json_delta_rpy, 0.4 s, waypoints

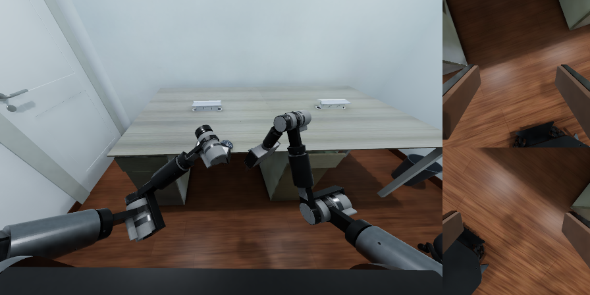R 594 -149 93, 21 16 -97, 61 -79 0, 74. L 623 20 93, 40 -12 -91, -29 -96 0, 56. Base. Head 0 42. Camera 131 -1 625, 75 1 -66, 1 -100 0

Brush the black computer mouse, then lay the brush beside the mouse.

{"right": {"position": {"x": 0.1, "y": -0.3, "z": -0.1}, "rotation": {"roll": 0.0, "pitch": 0.0, "yaw": -0.1}}, "left": {"rotation": {"roll": 0.0, "pitch": 0.0, "yaw": -0.1}, "grip": 0.75}, "base": {"forward": 19.8, "left": 4.2, "turn_left": 0.0}}
